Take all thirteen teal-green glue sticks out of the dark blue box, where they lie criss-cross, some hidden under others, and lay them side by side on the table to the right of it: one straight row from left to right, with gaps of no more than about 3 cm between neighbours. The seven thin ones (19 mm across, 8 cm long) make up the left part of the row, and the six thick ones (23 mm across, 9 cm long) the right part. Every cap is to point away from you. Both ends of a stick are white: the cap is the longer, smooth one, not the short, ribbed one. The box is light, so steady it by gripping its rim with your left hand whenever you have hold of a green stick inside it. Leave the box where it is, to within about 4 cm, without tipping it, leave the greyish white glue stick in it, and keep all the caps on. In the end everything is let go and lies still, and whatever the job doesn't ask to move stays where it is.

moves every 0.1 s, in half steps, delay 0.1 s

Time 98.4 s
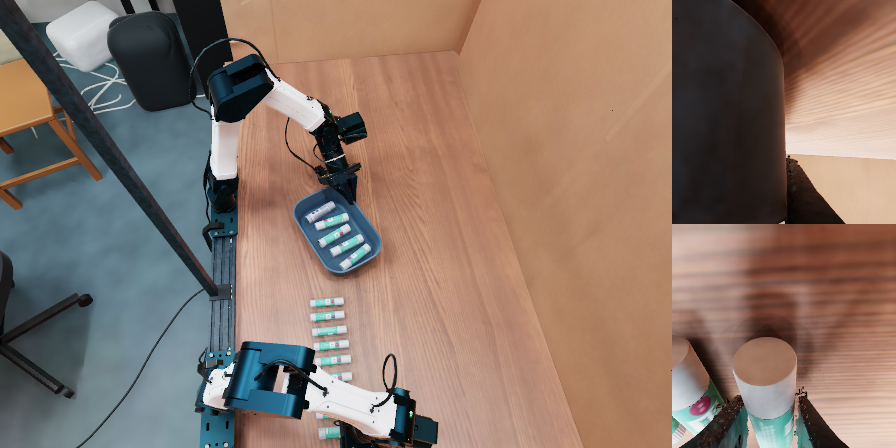C560 R504753271465594497510501400022 L510746409535566434581513557004

L494508497
L494508497
L494508497
L494508497
R498502502 L494508497
R498504500 L494508497
R500504500500498500514 L494508497
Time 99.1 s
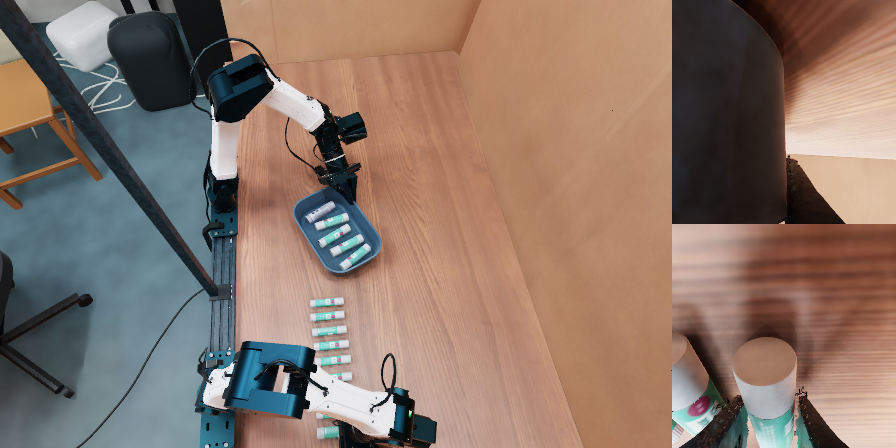C560 R504754271465593497511501401022 L510746409535566434581513557004

R500502500500500500508 L494508497
L494508497
L494508497
L494508497
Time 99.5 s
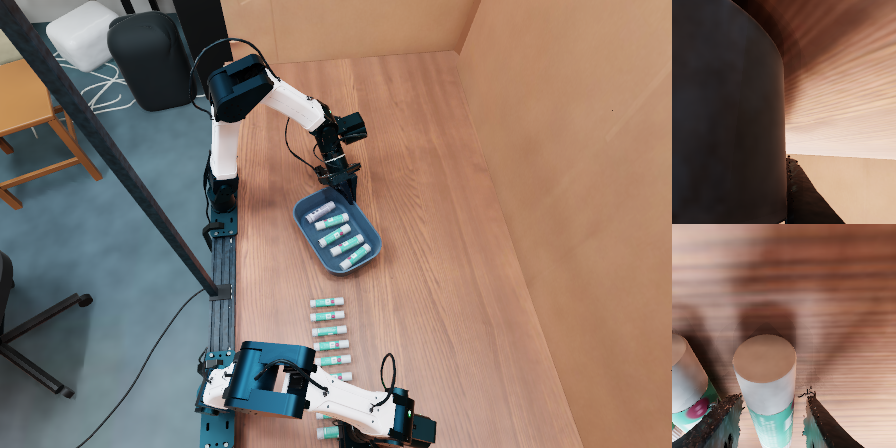C560 R504754271465593497511501401030 L510746409535566434581513557004

L494508497
L494508497
R510470497501498494500 L494508497
R523440494499494490500 L494508497
R520410500499496488500 L494508497
R528388505498498482500 L494508497
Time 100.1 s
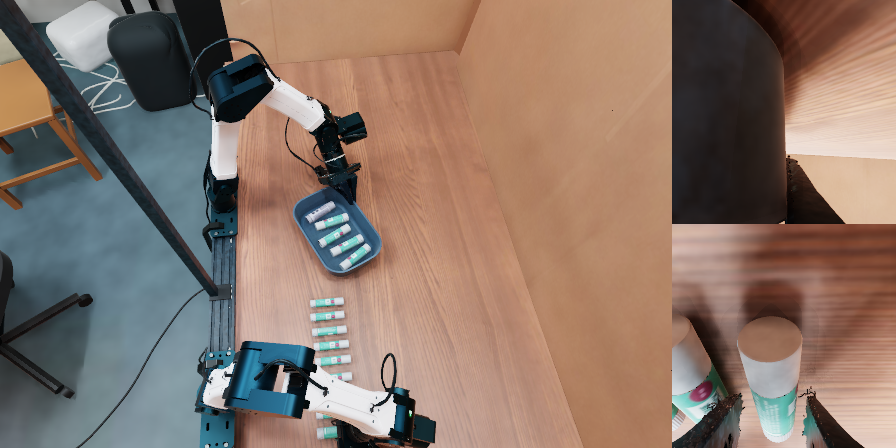C560 R502751272462592497512502401030 L510746409535566434581513557004

R514404560500494476500 L494508497
R503432611502488474500 L494508497
R491452654504486474500 L494508497
R486464669508488475500 L494508497
